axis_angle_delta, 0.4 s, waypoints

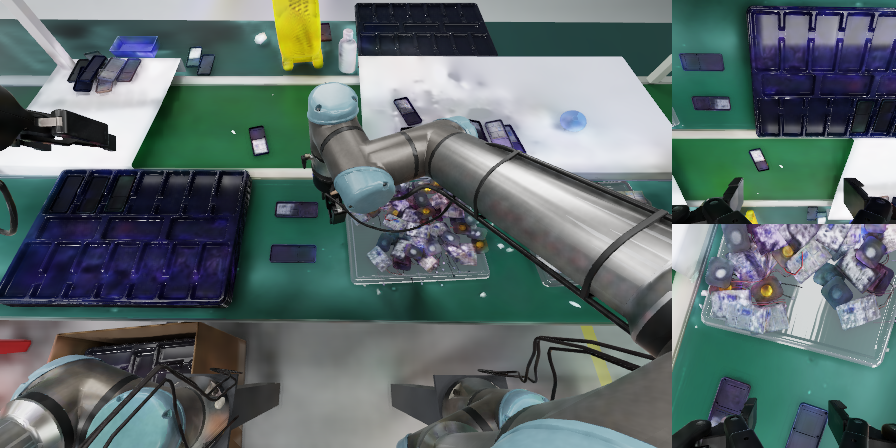R 436 15 150, 0 3 -100, -96 -29 -1, 66. L 374 370 436, 49 1 -87, -1 100 0, 88. Camera 77 2 762, 46 0 -89, 0 -100 0

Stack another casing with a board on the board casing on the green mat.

right position: 10.1 -18.1 0.3; rotation: 0.10 -0.05 0.99 29.4; gripper: 6.6
